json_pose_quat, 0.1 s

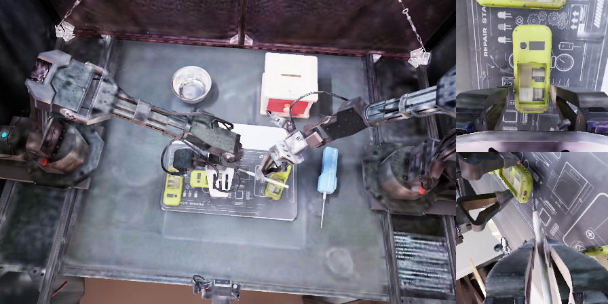R -36 -75 68, -40 71 -58, 26 -51 -82, 7. L -45 31 41, -1 14 -99, 100 5 0, 46. Camera -293 4 865, 37 1 -93, 7 -100 2
{"right": {"position": [-0.036, -0.075, 0.068], "rotation": [0.444, -0.861, -0.216, 0.122], "gripper": 0.007}, "left": {"position": [-0.045, 0.031, 0.041], "rotation": [0.051, -0.687, -0.723, -0.047], "gripper": 0.046}}

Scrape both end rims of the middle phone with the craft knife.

{"right": {"position": [-0.066, -0.061, 0.061], "rotation": [0.435, -0.853, -0.249, 0.144], "gripper": 0.000}, "left": {"position": [-0.042, 0.030, 0.030], "rotation": [0.051, -0.688, -0.723, -0.049], "gripper": 0.001}}
